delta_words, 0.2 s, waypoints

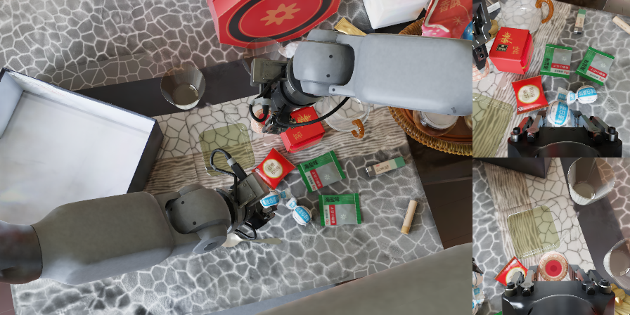R 56 1102 361, -26 97 0, 3 0 100, 44. L 66 1143 211, 42 87 26, 53 -1 -85, 34. Camera 1200, 0 97 25, 100 0 0

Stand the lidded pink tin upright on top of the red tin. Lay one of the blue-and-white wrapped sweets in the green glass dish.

R right 25 up 5 away 1 tipaway 0 close 13 L left 1 away 2 tipaway 0 close 15
